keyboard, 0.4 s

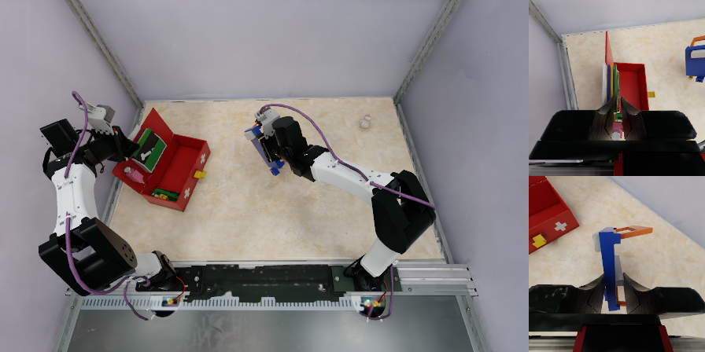R -8 706 504, -47 50 72, 81 -8 59, 32. L -421 640 470, 30 46 83, 95 -13 -27, 11. Camera 862, -2 88 48, 100 3 0

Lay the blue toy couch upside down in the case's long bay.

R> a31 f10 s24 i8 q5 l19 x32 L> a4 r9 w1 x1
